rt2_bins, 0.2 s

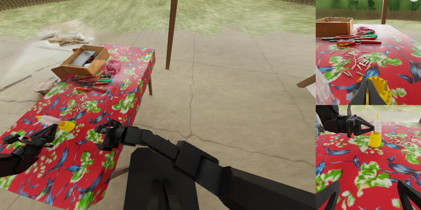R 309 294 92, 10 96 -27, 99 -11 0, 82. L 352 568 70, 97 -25 -7, -25 -97 0, 3. Base. Camera 217 26 521, 51 1 -86, 1 -100 0

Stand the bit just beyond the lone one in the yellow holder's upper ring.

0 128 128 128 128 128 128 46 129 128 127 128 128 128 255 128 128 128
